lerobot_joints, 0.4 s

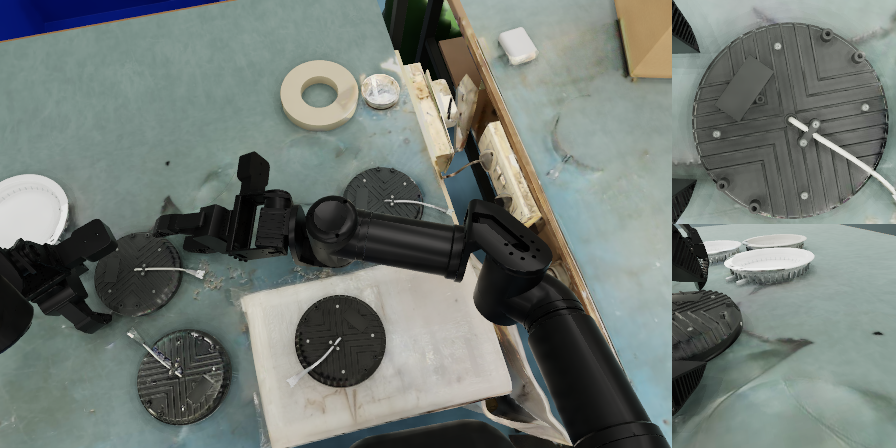R joints 108 -175 -97 -70 -157 7 -27, 524 261 40, 28 80 -52, -18 -49 -85, 62. L joints 40 129 14 -95 57 24 -45, 461 413 -7, 5 -11 -99, -94 -34 -1, 94. Camera 155 54 889, 36 -9 -93, -23 -97 0
{"right_j1.pos": 108.4, "right_j2.pos": -174.9, "right_j3.pos": -97.2, "right_j4.pos": -70.4, "right_j5.pos": -156.7, "right_j6.pos": 6.9, "right_j7.pos": -27.0, "right_grip.pos": 66, "left_j1.pos": 40.5, "left_j2.pos": 128.9, "left_j3.pos": 14.0, "left_j4.pos": -95.0, "left_j5.pos": 57.0, "left_j6.pos": 23.8, "left_j7.pos": -44.7, "left_grip.pos": 100}

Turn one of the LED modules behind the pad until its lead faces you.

{"right_j1.pos": 109.0, "right_j2.pos": -175.6, "right_j3.pos": -96.5, "right_j4.pos": -69.1, "right_j5.pos": -156.0, "right_j6.pos": 7.3, "right_j7.pos": -25.9, "right_grip.pos": 65, "left_j1.pos": 42.3, "left_j2.pos": 129.0, "left_j3.pos": 14.7, "left_j4.pos": -94.5, "left_j5.pos": 57.5, "left_j6.pos": 23.5, "left_j7.pos": -43.8, "left_grip.pos": 100}
